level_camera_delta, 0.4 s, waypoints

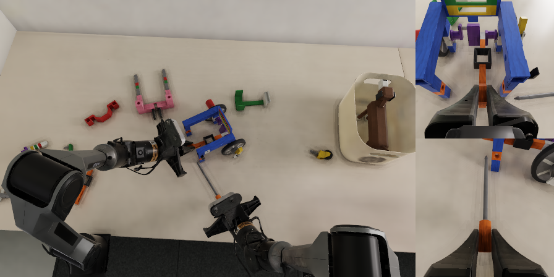R 41 840 143, -34 70 62, 86 -3 51, 14. L -51 816 300, 67 66 33, 42 3 -91, 9. Camera 878, 0 93 37, 100 0 0

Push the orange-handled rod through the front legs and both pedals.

R500500500500500500486 L498509494497500501491
